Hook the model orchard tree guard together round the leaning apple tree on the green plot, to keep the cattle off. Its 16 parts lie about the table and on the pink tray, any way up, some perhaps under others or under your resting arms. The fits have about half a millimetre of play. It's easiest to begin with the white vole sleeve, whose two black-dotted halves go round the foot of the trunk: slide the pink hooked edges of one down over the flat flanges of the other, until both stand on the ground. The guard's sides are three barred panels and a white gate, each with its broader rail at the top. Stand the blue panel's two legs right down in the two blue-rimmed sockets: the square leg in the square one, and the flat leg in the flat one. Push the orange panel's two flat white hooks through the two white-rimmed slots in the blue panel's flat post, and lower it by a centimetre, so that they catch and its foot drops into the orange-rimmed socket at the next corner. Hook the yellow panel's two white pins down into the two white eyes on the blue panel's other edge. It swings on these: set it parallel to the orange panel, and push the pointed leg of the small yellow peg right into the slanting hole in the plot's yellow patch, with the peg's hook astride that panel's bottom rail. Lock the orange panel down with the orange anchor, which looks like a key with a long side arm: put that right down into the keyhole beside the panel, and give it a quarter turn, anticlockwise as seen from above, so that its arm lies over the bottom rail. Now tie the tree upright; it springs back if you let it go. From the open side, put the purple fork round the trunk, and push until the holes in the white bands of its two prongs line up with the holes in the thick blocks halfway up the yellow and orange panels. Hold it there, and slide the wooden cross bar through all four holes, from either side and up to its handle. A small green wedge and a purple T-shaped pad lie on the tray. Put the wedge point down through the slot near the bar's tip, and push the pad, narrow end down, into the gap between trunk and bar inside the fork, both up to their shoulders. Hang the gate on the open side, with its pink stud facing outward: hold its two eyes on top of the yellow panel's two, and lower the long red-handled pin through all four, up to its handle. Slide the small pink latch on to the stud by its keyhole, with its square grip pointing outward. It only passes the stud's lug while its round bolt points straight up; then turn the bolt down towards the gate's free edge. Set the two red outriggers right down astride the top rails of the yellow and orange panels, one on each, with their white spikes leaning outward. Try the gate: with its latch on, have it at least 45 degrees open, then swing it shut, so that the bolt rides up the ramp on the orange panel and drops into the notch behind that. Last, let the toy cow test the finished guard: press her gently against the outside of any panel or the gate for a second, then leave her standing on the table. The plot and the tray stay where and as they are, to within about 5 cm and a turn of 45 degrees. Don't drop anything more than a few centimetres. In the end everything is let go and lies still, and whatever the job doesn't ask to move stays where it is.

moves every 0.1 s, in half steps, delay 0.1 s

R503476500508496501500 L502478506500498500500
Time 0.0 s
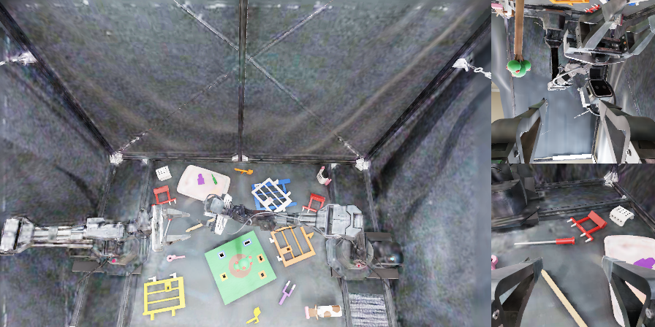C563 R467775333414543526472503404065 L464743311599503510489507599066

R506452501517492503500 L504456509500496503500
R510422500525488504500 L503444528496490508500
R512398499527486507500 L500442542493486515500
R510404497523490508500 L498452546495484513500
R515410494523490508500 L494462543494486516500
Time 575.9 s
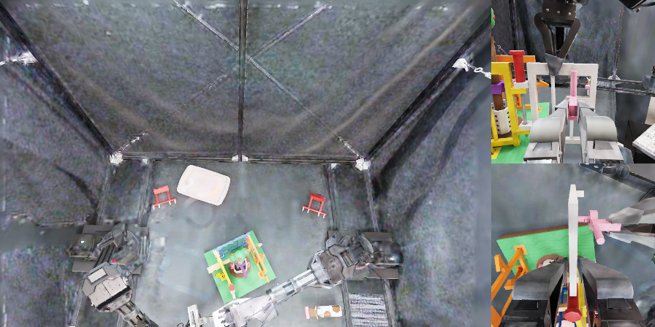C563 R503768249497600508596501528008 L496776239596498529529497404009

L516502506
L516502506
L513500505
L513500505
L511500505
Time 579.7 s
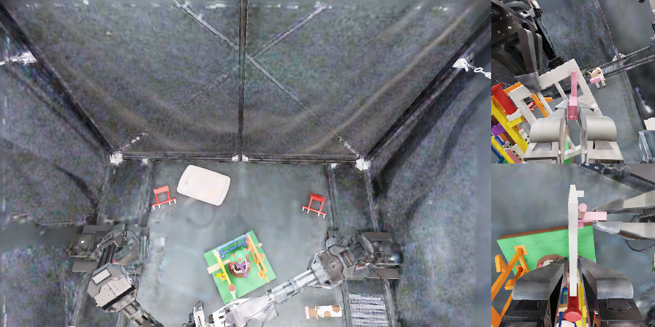C563 R503768249497600508596501528008 L501776237596498527524551417009

L502508496539498514492
L502508496541500513492
L502508496541500513492
L502508496541500513492
L500508497541498513492
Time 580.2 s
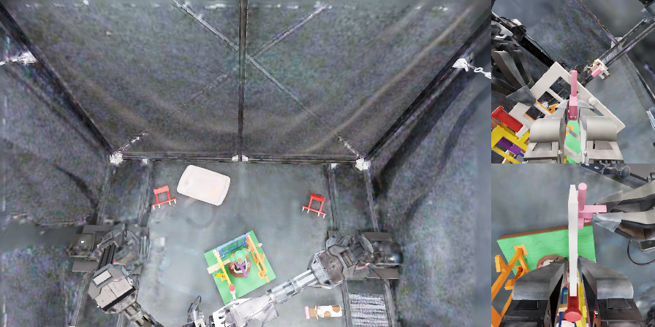C563 R503768249497600508596501528008 L501777236597498526518576438009

L502508499541498513492
L502508499539500514492
L502508499539500514492
L502510499541500513492
L502508499541498513492
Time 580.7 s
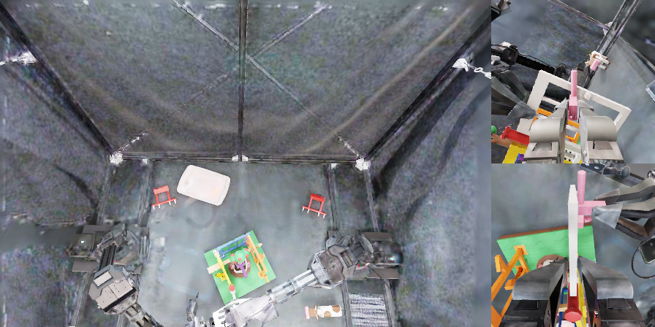C563 R503768249497600508596501528008 L502779235597499525511592462009

L501508502541498513492
L501510502541498513492
L501508502526500509492
L500504500512500503492
hold
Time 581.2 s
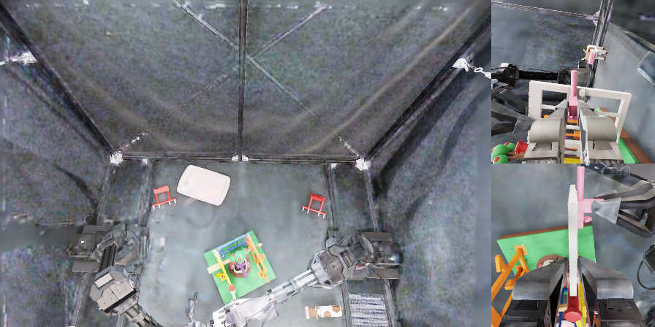C563 R503768249497600508596501528008 L502780234597499525504599487009

hold
hold
hold
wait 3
R500498500500500500524 L500502503504500502524
R500502500500500500524 L500502503501500502524
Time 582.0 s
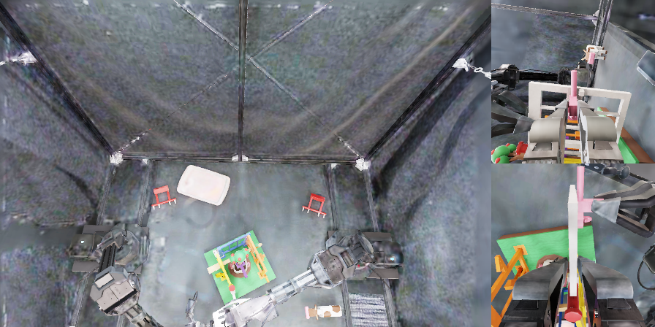C563 R503768249497600508596501528013 L502780235597499525504599489015

R501500502500500500518 L498500501501500502517
R504500499 L494500495
R507500500 L493500493
R509500499 L493500493
R509500499 L493500493
R509500499 L493498493
R509500499 L493500493
R509500499 L494498495
R509500499 L494500495
R507500500 L494498495
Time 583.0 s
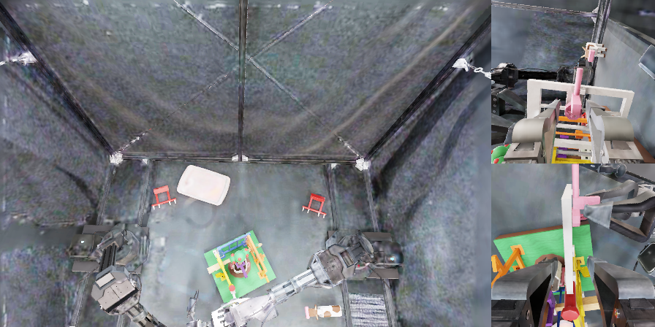C563 R502769249496600508596502528031 L503781236596500526503599489031

R503498498 L494498495
R503498498 L493500493
R503498498 L494498495
R503498498 L493498493
R503496498 L493498493
R503496498 L493498493
R503496498 L493500493
L493498493
L494498492
L495498493
L497498495
L498498497
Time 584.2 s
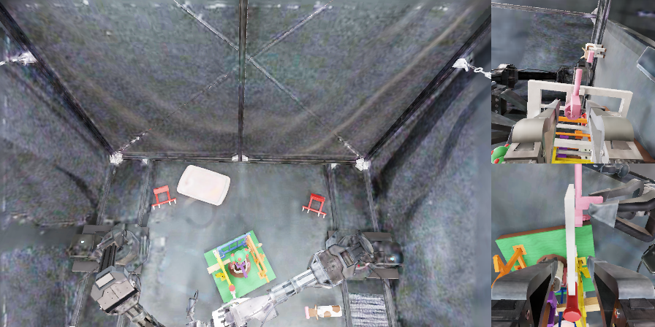C563 R503769249497600508596501528031 L502781235597500526503599490031

hold
hold
hold
hold
hold
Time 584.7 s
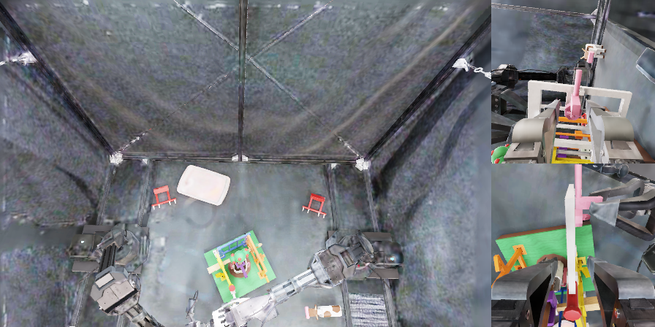C563 R503768249496600508596501528031 L502781235597500526503599490031

hold
hold
hold
hold
hold
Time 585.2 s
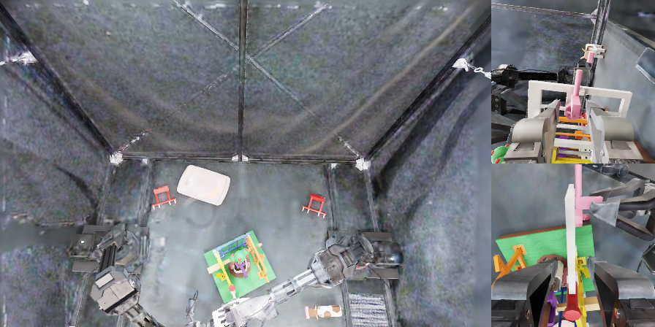C563 R503768249496600508596501528031 L502781235597500526503599490031

hold
R500476497 L474498494
R502452496 L449500487
R508428504499500498500 L427480494494496499500
R515424514501500494500 L417460505489492498500
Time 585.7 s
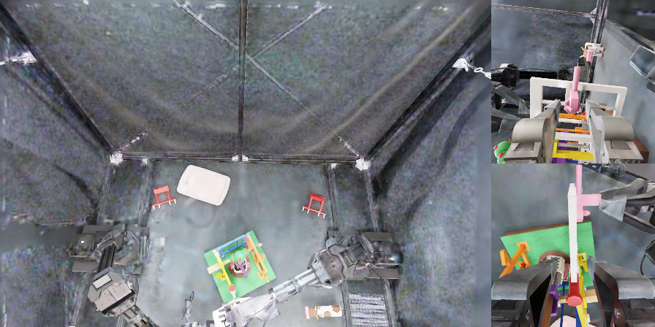C563 R504762250496600507596502527031 L497781234596500526503599490031

R530448532503502490500 L441458535483484497500
R543470550502504489500 L468464558480478497500
R547478562502504489500 L485470572479476498500
R531484547501504494500 L495480555486482498500
R536494543503504493500 L498484558486482498500
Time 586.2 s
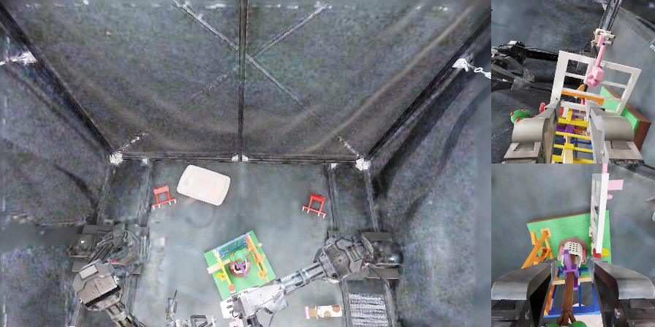C563 R512751258503600508597495525031 L487772242592502538507597478031

R551500547503504490500 L493484566483480497500
R560498556502504489500 L491480577480476497500
R539500541500504493500 L495488558486482498500
R534510544503506493500 L494490556488482497500
R543518550504508492500 L489490564485480496500
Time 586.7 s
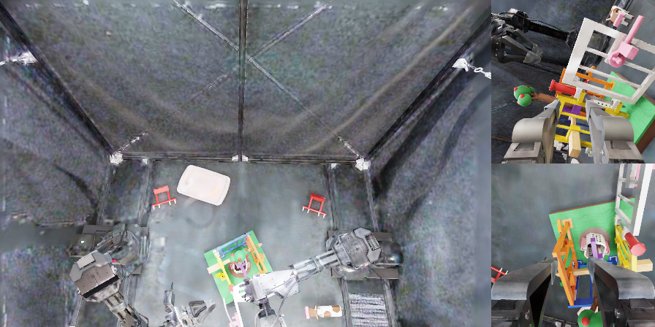C563 R522749266508599509597490523031 L485769252587504548512594470031

R551520562504510492500 L488486575482476496500
R534514547504508495500 L492492557488482497500
R529522548507510495500 L491494556488482497500
R532532556509512496500 L485494562485480496500
R539536565511514495500 L482492572484476494500
